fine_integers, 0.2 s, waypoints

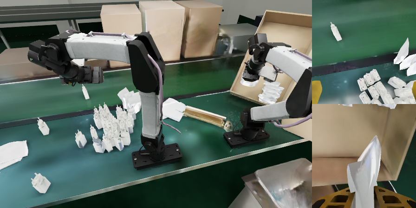R 215 -321 196, 46 -46 -76, -56 51 -65, 15. L 265 442 263, 72 -14 -68, -18 -98 1, 94. Camera -361 305 613, 74 -19 -65, -24 -97 0
21515,-32116,19592,-10858,24989,-9399,1457,26513,44197,26286,27930,-2394,12228,9400

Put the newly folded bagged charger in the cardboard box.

21450,-34480,17347,-10309,25455,-9387,0,26537,44179,26276,27928,-2396,12226,9400
